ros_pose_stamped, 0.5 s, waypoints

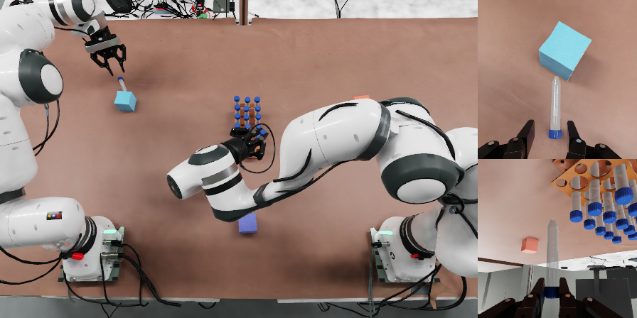R 299 -46 216, 62 -64 -46, 70 71 -4, 20. L 655 528 75, -37 -10 -92, -43 90 8, 41. Camera -91 18 1045, 35 1 -94, 0 -100 -1
right_pose: {position: {x: 0.2993, y: -0.0465, z: 0.2164}, orientation: {x: 0.312, y: 0.795, z: -0.214, w: 0.474}}
right_gripper: {position: 0.0204}
left_pose: {position: {x: 0.6554, y: 0.5278, z: 0.0746}, orientation: {x: 0.224, y: -0.955, z: 0.006, w: 0.196}}
left_gripper: {position: 0.0414}

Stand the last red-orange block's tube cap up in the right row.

right_pose: {position: {x: 0.2995, y: -0.0408, z: 0.2124}, orientation: {x: 0.319, y: 0.776, z: -0.218, w: 0.499}}
right_gripper: {position: 0.0000}
left_pose: {position: {x: 0.6664, y: 0.5437, z: 0.0624}, orientation: {x: 0.216, y: -0.957, z: 0.039, w: 0.188}}
left_gripper: {position: 0.0415}
